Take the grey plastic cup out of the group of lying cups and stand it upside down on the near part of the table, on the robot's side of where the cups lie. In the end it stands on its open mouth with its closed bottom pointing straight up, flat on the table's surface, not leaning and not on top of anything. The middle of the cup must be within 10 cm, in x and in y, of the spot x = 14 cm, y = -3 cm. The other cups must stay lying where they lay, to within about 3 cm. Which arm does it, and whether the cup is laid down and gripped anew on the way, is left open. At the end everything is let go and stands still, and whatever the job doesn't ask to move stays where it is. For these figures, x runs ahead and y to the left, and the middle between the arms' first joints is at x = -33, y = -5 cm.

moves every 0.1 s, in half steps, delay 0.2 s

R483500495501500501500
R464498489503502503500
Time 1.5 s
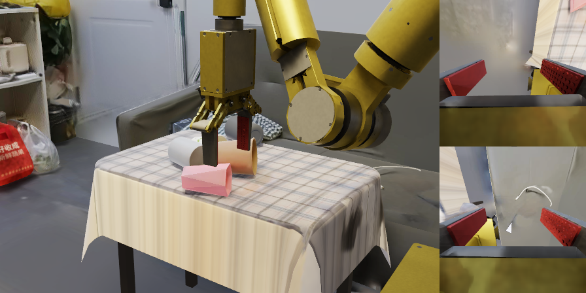C518 R628570618499600502560499580085e672541600 L504571439500600499557501582084e533542405

R425498475505506510500
R392498467506508514500e461488483
R381498462509508517500e459488479
R381498462511508518500
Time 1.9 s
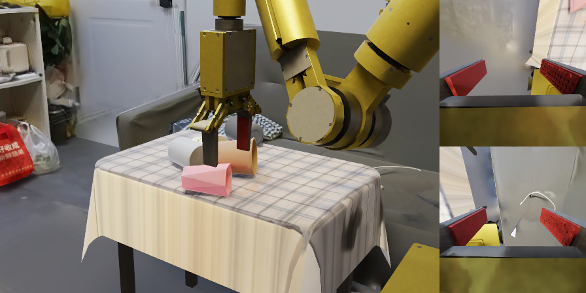C518 R617570615493600504563501578084e668541598 L504571439500600499557501582084e533542405

R379502460509510519500
R381502462511512521500
R382504460512512522500
R382508460514512523500
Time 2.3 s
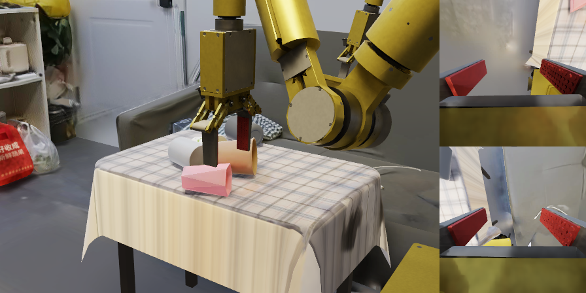C518 R591570608480597513569505572084e660540592 L504571439500600499557501582084e533542405

R382510460515512525500
R383510459514514526500
R385514460514514526500e480498474
R385516460514514526500e481492480
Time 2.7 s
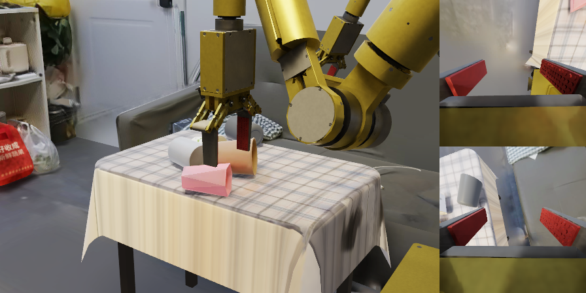C518 R565572601464590525575512565084e654541583 L504571439500600499557501582084e533542405

R385522463515516528500
R385526460517516529500
R402534462517514526500
R418538466515512522500e475490459
